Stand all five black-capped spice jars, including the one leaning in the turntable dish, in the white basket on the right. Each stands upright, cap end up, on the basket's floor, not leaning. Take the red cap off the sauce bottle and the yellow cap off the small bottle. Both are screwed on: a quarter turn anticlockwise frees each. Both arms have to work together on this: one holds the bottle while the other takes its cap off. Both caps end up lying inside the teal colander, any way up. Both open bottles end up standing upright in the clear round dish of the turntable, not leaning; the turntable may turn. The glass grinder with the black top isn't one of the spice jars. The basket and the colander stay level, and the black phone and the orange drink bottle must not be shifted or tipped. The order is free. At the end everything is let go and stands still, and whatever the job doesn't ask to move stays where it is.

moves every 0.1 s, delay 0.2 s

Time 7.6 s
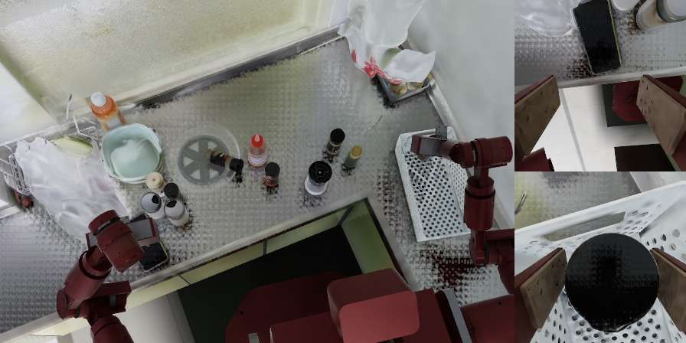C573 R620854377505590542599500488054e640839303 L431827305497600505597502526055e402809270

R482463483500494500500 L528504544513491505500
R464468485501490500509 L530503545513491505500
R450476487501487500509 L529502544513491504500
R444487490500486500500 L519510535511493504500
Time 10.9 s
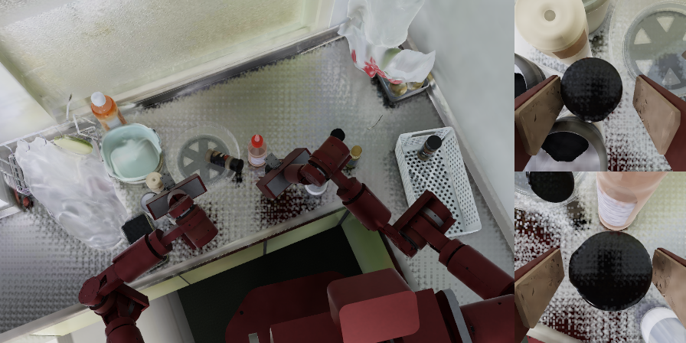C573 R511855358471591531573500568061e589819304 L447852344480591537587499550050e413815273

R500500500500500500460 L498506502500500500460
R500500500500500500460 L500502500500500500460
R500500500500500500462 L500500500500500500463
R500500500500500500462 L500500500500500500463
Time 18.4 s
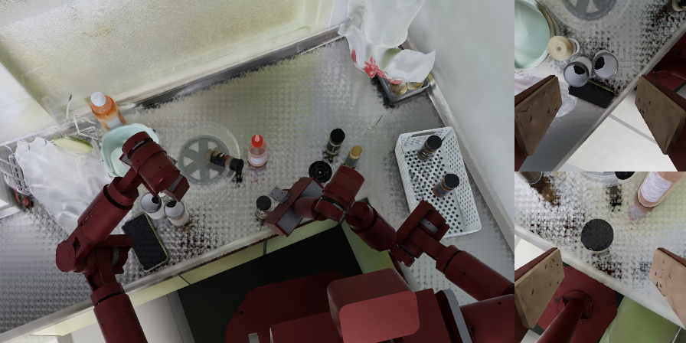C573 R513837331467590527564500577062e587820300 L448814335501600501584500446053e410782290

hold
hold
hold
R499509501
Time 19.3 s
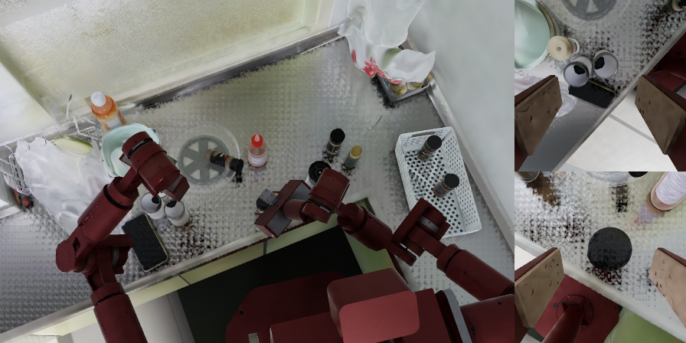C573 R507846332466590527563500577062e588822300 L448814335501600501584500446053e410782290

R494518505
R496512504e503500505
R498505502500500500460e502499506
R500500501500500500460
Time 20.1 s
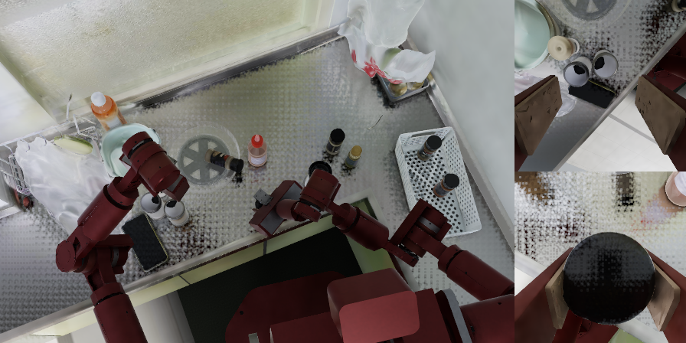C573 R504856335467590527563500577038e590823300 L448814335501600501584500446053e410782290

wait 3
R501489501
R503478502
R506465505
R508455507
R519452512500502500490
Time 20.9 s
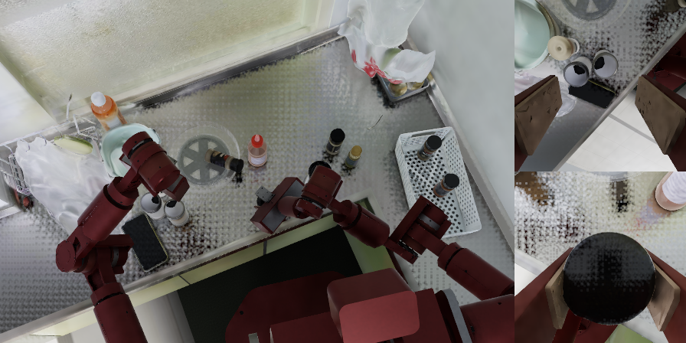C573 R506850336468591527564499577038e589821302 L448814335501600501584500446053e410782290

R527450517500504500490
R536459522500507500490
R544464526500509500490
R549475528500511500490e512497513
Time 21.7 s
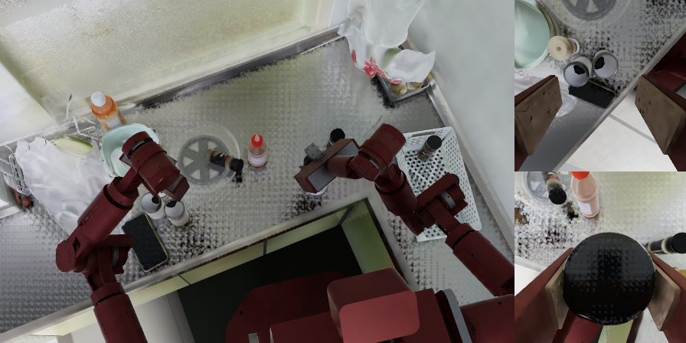C573 R536819353474591533578500562038e594812317 L448814335501600501584500446053e410782290

R559499518500512500490e524511506
R559504514500512500490e523514501
R559507510500512500490
R561510506500512500490
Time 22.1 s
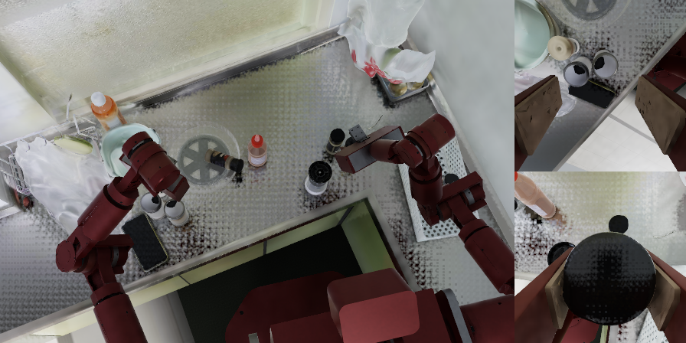C573 R561817362480590538588500548038e606815322 L448814335501600501584500446053e410782290

R561513504500512500490
R560516501500512500490e529520490
R560518498500512500490e528522485
R559522496499513500490
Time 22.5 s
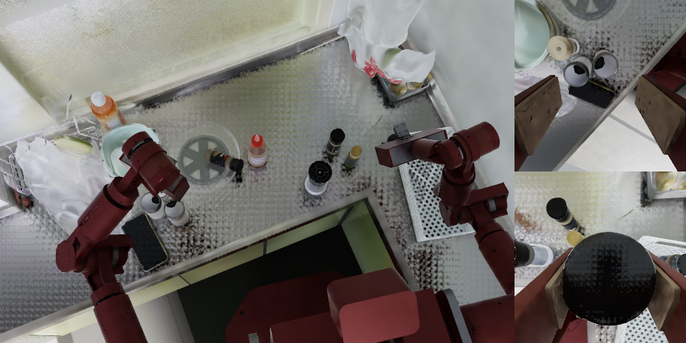C573 R588821365487590541595500531038e620822322 L448814335501600501584500446053e410782290

R558523496500512499490
R556529498500511499490
R551535500500509500490
R534541500499506500490
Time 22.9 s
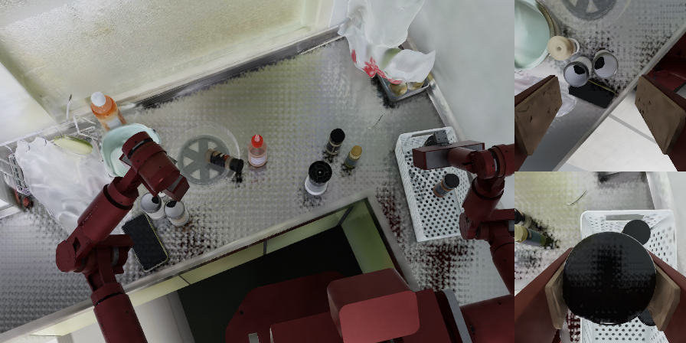C573 R613831364495590543599500513038e634831314 L448814335501600501584500446053e410782290

R519543500499504500490
R508536499
R502529498
R500519499
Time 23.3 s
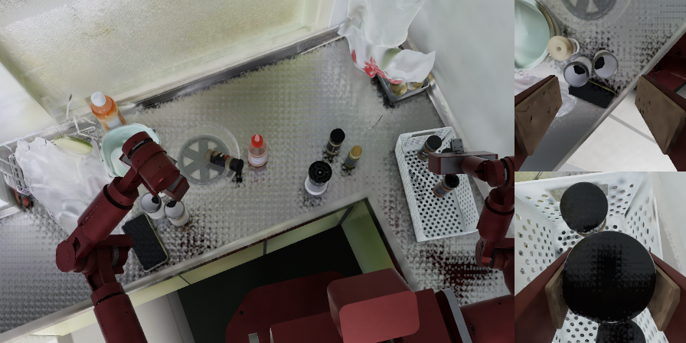C573 R625847364498590543600500505038e644840299 L448814335501600501584500446053e410782290

R500513499
R500507500
hold
hold
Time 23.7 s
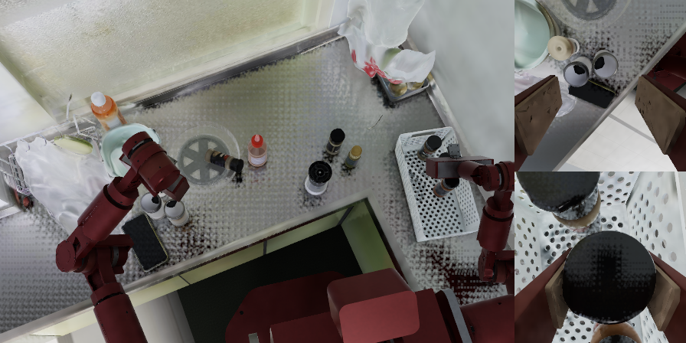C573 R626854365498590543600500504038e646843292 L448814335501600501584500446053e410782290

hold
R500500499500500500515 L503492502501505502509
R500500499500500500515 L505484503503510503509
R500491496500500500509 L515489510505517504500
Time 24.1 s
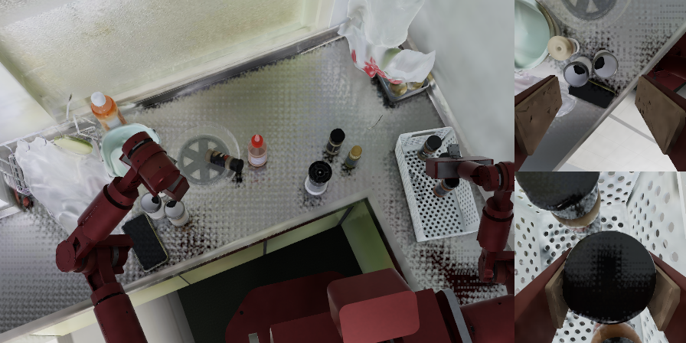C573 R626855365498590543600500504040e646843292 L448813335500600501583500445056e411781291

R501482492 L523497515506521506500
R494471489500499500500 L530513518508524507500
R487465488500497500500 L533526520508527507500
R469473497501495500509 L532531520508527507500
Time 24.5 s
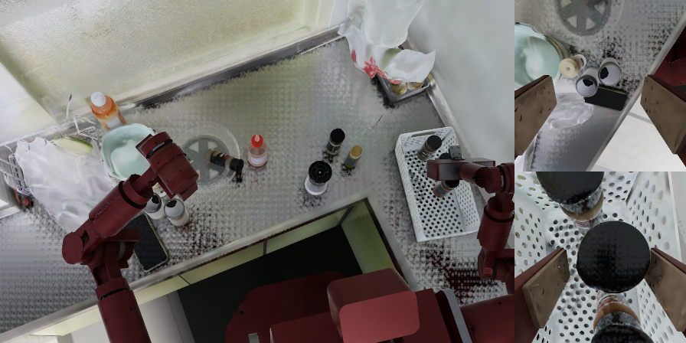C573 R626850362498591542600500505053e644842295 L455811340494599509565511425061e415779294

R453482505501494500509 L533532520508527507500
R447489510500494500500 L533532519508526507500
R446494513500494500500 L533532519508527507500
R444493512501494500500 L529534518508527507500
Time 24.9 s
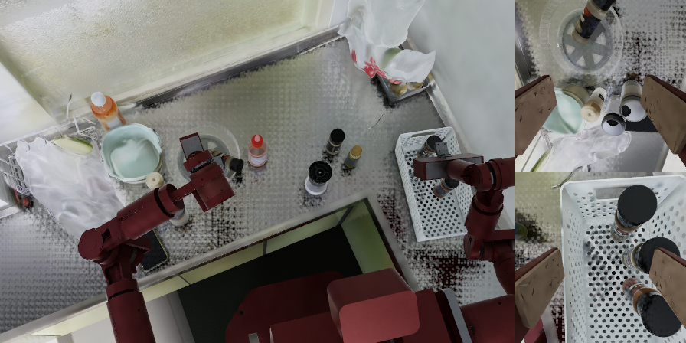C573 R611840361495591542599500512061e635837305 L469824349490596525527527407061e422784296

R443492510501494500500 L526537516508526507500
R444489509500493500500 L518536512507523506500
R444486509500493500500 L510533509506520505500
R446489510500494500500e461482502 L504524505504513504500
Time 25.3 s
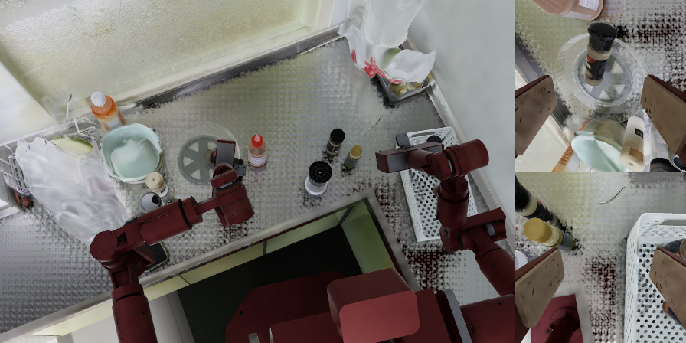C573 R587837366491591542598500521061e619832309 L481838356494591540485539409061e425790295

R447493510500494500500e464483499 L503517503503509503500
R458504510500495501500 L501509501501505501500
R470513512501495501500
R482514510500496500500
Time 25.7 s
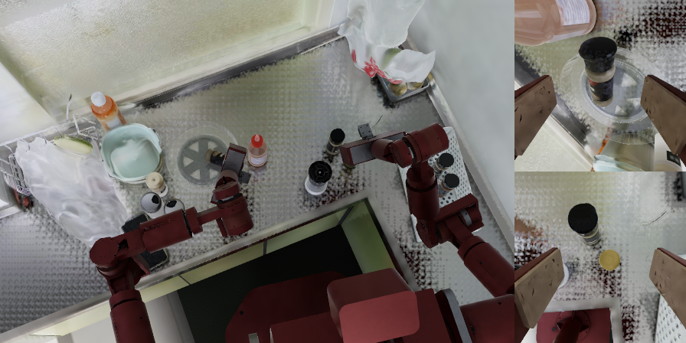C573 R564834370487590541596500530061e605825311 L484848358497589546466542416061e423795292

R490512507
R496506503
hold
hold
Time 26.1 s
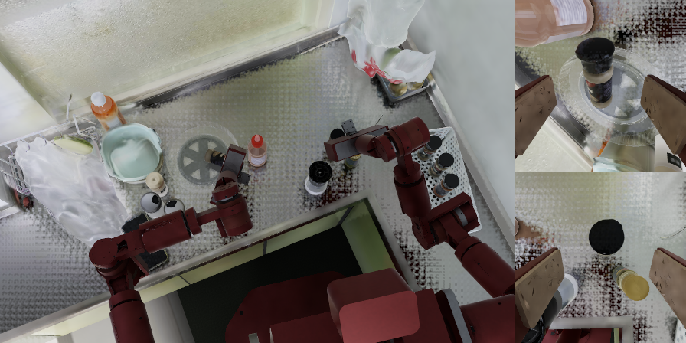C573 R557839374486590540594500533061e603824310 L484848358498589546466542416061e423795292

hold
R499508504 L499507505500502500500
R498515508 L498514510500503500500
R498522510 L497520512500502500500
R498526512 L498523513500502500500
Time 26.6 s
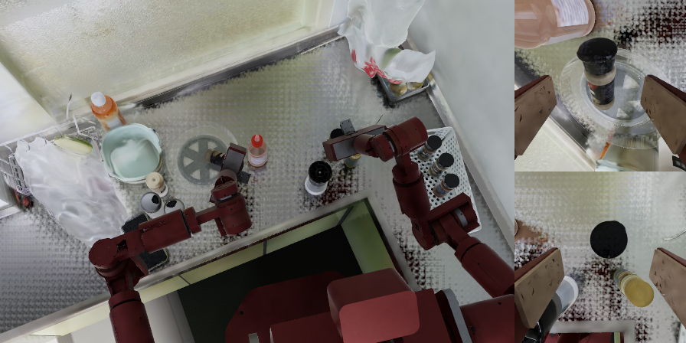C573 R557841375486590540594500534061e603825310 L484850360499589546464543417061e423796292

R498525511 L499522511
R497523510 L501521510
R497517507 L500517507
R498512505 L501512505
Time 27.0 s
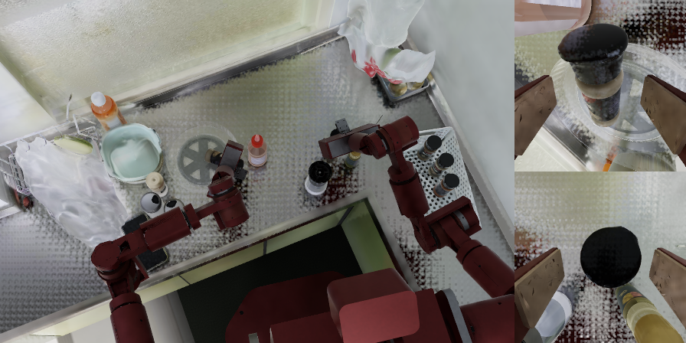C573 R555851380485590540594500534061e605827308 L482859365499589546463542417061e423798291

R499506503500500500460e506501503 L500506503500500500460
R500501501500500500460e505500504 L500501500500500500460
R501500501501500500463 L500500500500500500461
R501500500500500500463 L500500500500500500461
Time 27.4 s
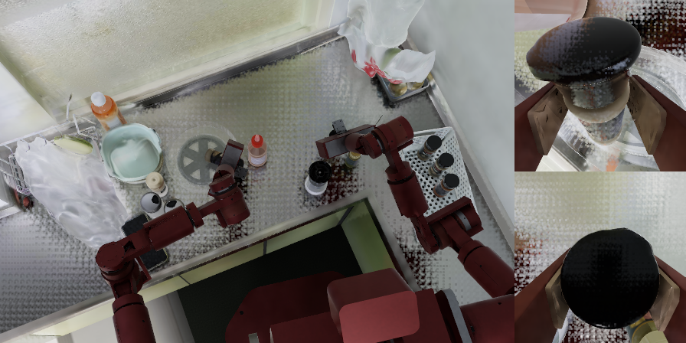C573 R554856382485591540594500534037e606828308 L482863367499589546463542417040e425800290

R500499500500500500463 L500500500500500500461
hold
hold
hold
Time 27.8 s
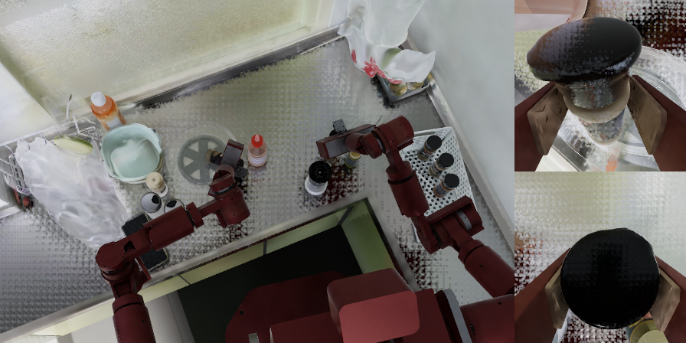C573 R555856382486591540594500534038e607828309 L482863367499589546463542417040e425800290

hold
R503489501500504500490 L501489499500498497490
R506479502500508500490 L501478498500496493490
R515469504501515501490 L504473495499492487490
R524463505501520501490 L506472492499488482490
R538464506501524500490 L509475487499486479490
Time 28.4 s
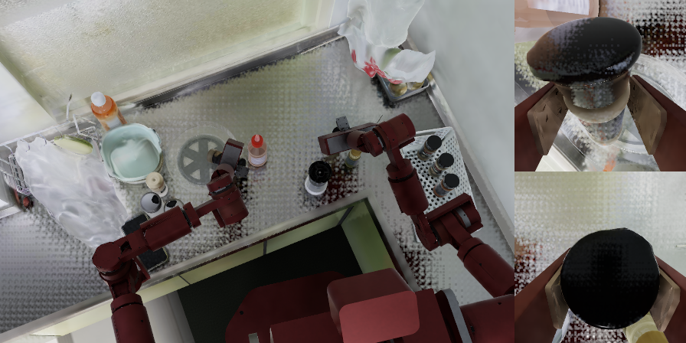C573 R557850382489590541597500524038e606826310 L484858366505589545470545416040e423800290

R549469507501527500490 L511480482498485477490
R553475500501527501490 L513485479498485476490
R555476493501528501490 L515487477499484476490
R554480482499528500490 L516489475499484476490
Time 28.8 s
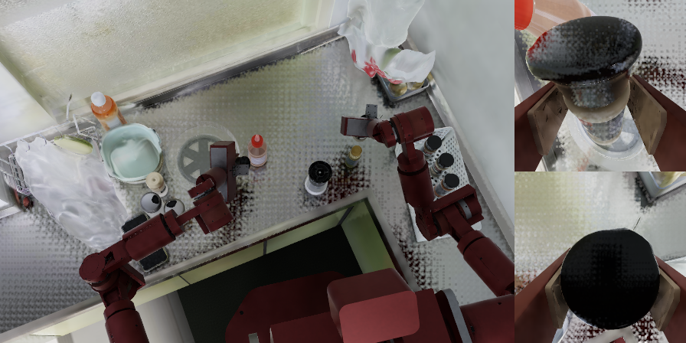C573 R575836384505590544599501487038e605821315 L488847360524585547505547412040e416804284

R552482475499528500490 L516490475498485476490
R549492470500528500490e502505495 L515490476498485477490
R547500466499528500490e501510489 L516490476499485477490
R534523470498528500490 L516491475499485476490
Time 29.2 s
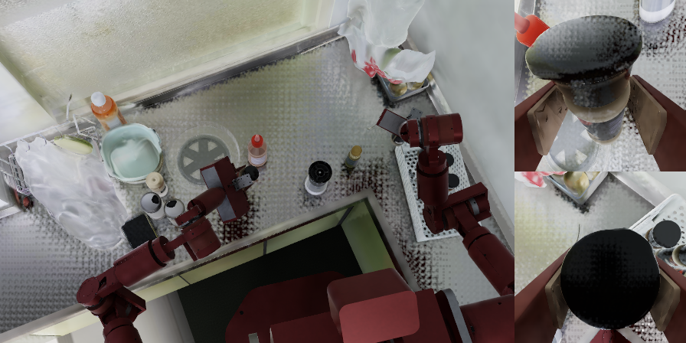C573 R598828376522590538584502446038e609821317 L495841349541574553542536417040e413816271

R523542478498527500490 L516492474498485475490
R512547487498516499490 L515502476498485476490e526543443
R503543495499506499490e498519470 L515514476498485476490e534543431
R501535498e500515476 L510530483498490486490
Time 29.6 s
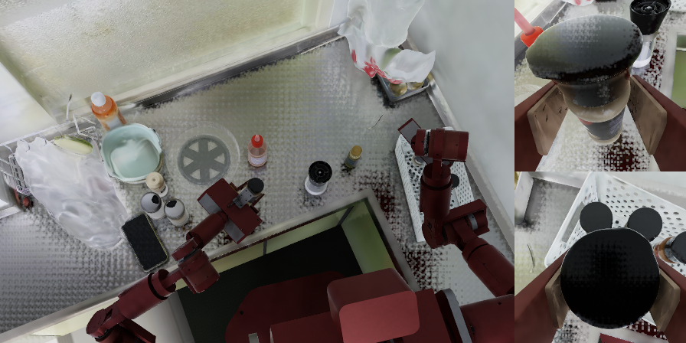C573 R612839366535590525557501418038e610828310 L501837340551558563570514430040e416830254

R500527499 L505542491499497496490
R500519499 L502536497
R500513499 L500527499
R500506500 L500519500
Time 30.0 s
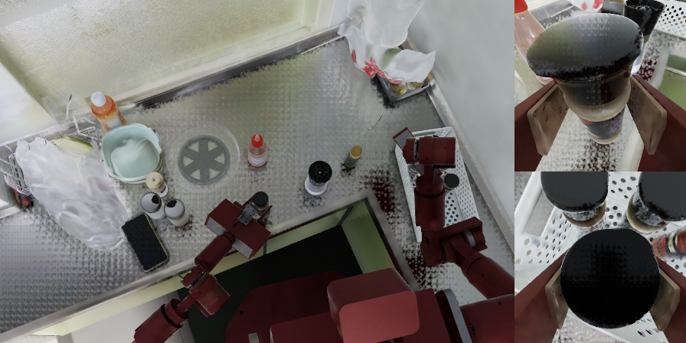C573 R612852365536590523554500416038e610833301 L506849334554549569579499439040e425841233

L500513499
Re507501503 L500506500
Re507501503
hold
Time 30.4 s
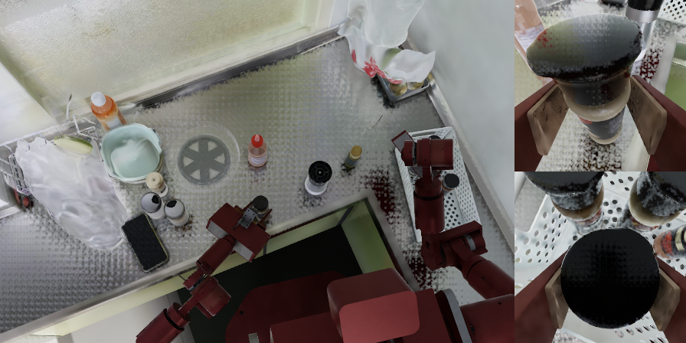C573 R612855364536590523554500416038e610835299 L506856334554549569579499439040e425842229

hold
hold
hold
R500501500500500500515 L500500500500500500514
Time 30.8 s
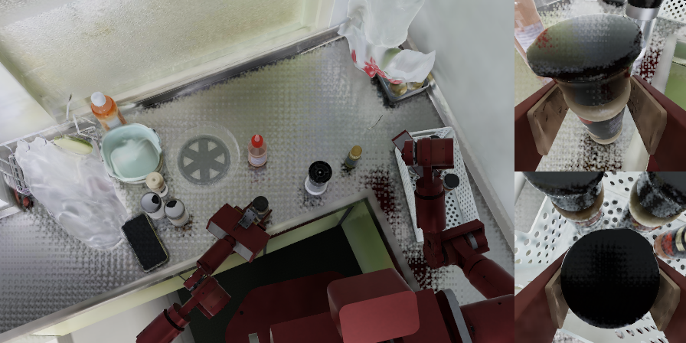C573 R612855364536590523554500416038e612835300 L506856334554549569579499439040e425842229

R500501500500500500515 L500500500500500500513
R500500500500500500509 L500500500500500500508
hold
hold
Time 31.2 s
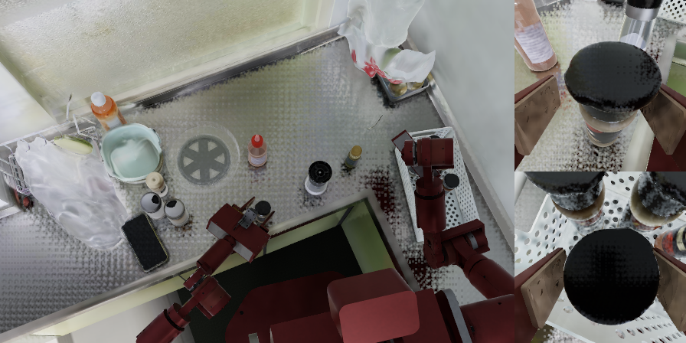C573 R612855365536590523554500416053e612835300 L506856334554549569579499439055e425842229

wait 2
R496489497 L494494492
R492479494 L488489484
R482470493501493501500 L479481487496500503500
R473464492501487501500 L471475493492499506500
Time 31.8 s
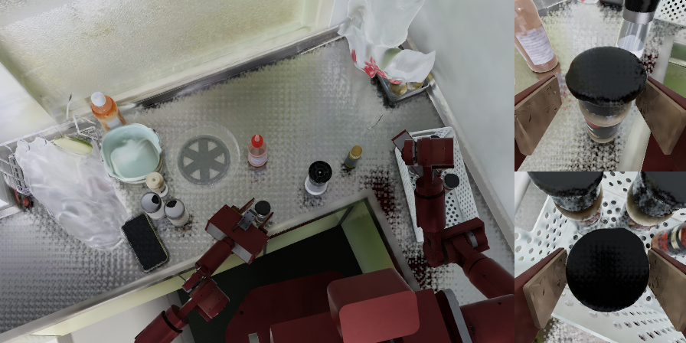C573 R611852364536590523554500416052e611834301 L504854332554549569579499438054e423841230

R459470493502479500509 L464468511486498510500
R448478494503473501509 L462468525481498514500
R441487495502471501500 L460459528481499515500
R440495497501471500500 L460456522481499515500
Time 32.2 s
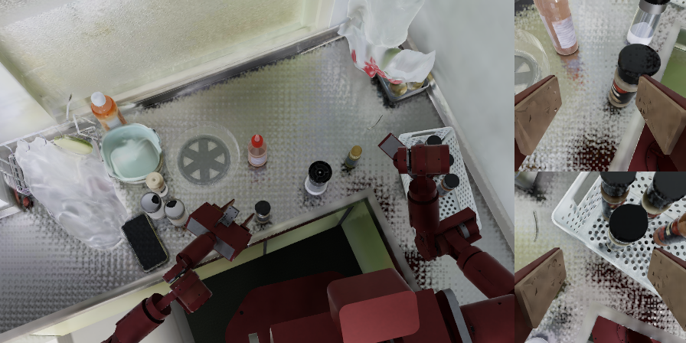C573 R597839360529590533573502432060e605830304 L490845332545567559580498440054e415833244

R438498495501471500500 L460453513480498515500e504441571
R439499492501471500500 L459454505480498515500e507440557
R439498487501470500500 L460455499480499514500
R442496484501471500500e493495501 L458460495480498513500
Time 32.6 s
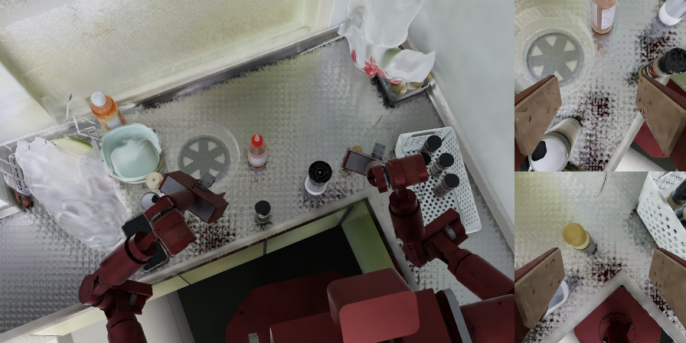C573 R571837358511589543595503470061e597828300 L472828339526590535582498443054e413810277

R444494478500472500500e493493504 L459472494484498512500
R445493474500471500500 L463484494487499511500
R447491470500471500500 L472495494490499508500
R449490467500471499500 L480498496493499505500
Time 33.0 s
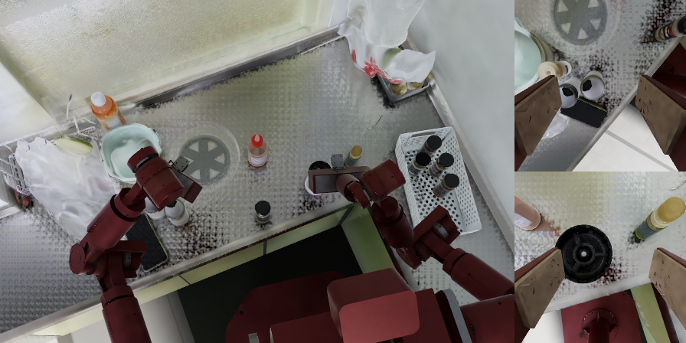C573 R546835350491589545599503514061e593825299 L454814337507599509584499445054e414789290

R450494468500471499500e490488505 L490500498496499502500
R450499469500472499500e495486516 L497500500
R459507479500476499500
R468514488499480498500
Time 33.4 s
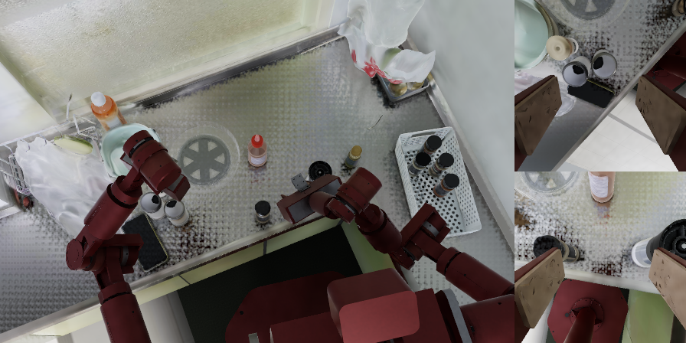C573 R523832336474589536583502555061e587821299 L448814335501600500584499446054e414785292

R478513493499486499500
R486510497500490500500
R493506499500496500500
R499502499 Le496497498
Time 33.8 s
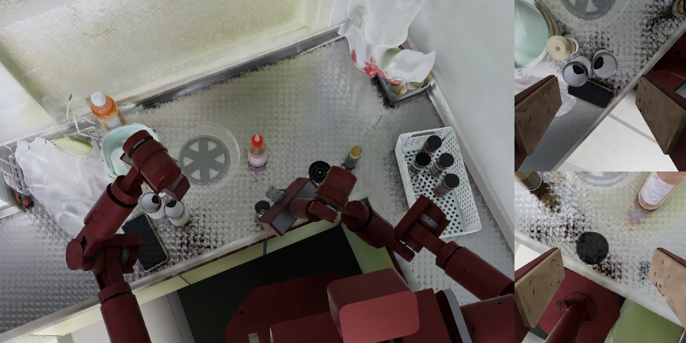C573 R510837331467590528565500576061e587819302 L448814335501600500584499446054e414785292

R500500500 Le496497498
hold
hold
hold
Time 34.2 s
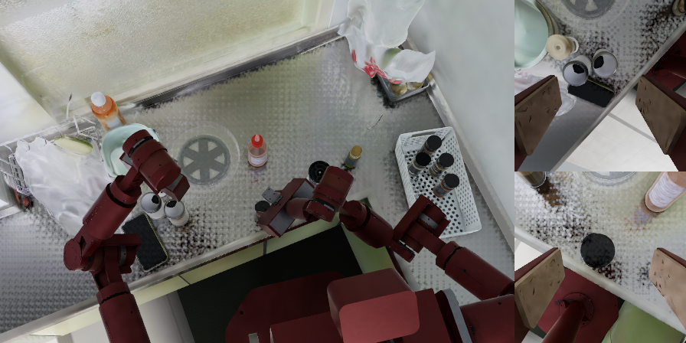C573 R509838331467590527563500577061e587819302 L448814335501600499584499446054e413784291

R499509497
R498518493
R495524497
R493528503
R492527506
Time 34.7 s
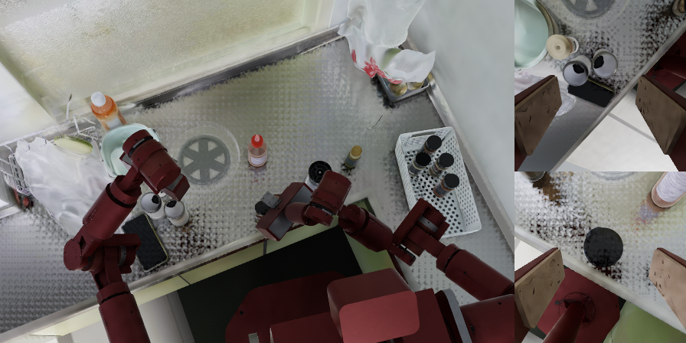C573 R508843329466590527563500577061e588821300 L448814335501600499584499446054e413784291

R492525507
R493519505
R495513503
R498506501500499500460e502499506
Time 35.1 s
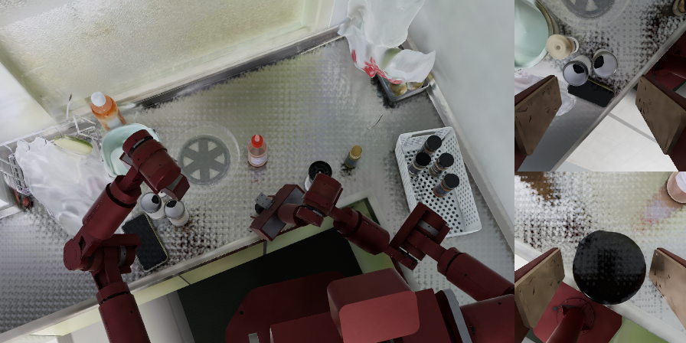C573 R505854332466590527564501577061e589824298 L448814335501600499584499446054e413784291

R500501501500499500460e502498506
R500500501500500500463
R500500500500500500463
R500500500500500500463
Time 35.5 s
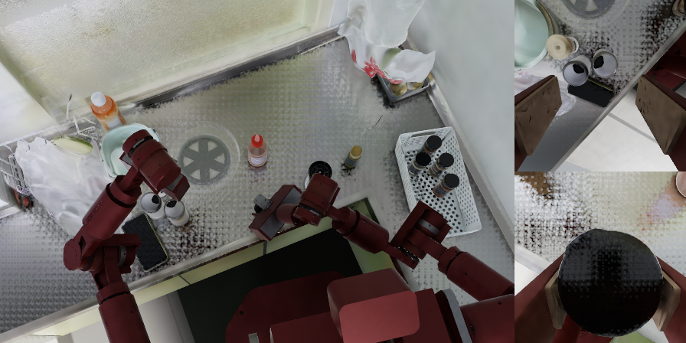C573 R504857332466590526563501578038e590824299 L448814335501600499584499446054e413784291

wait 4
R504490500
R507480499
R514469498500501500490
R519461498500502500490
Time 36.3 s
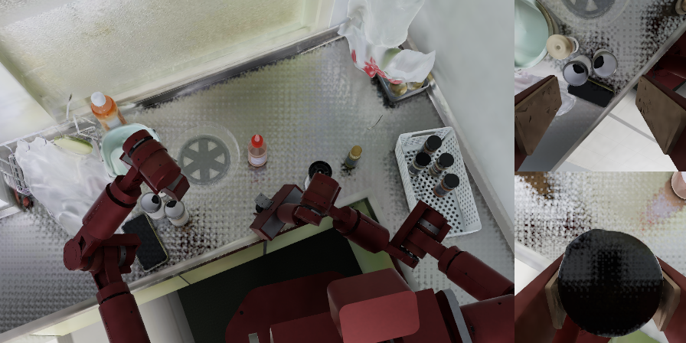C573 R505854332467590527563500578038e590824299 L448814335501600499584499446054e413784291

R534464497500507500490
R547468497500512500490
R554477496500520499490
R556483495500526500490
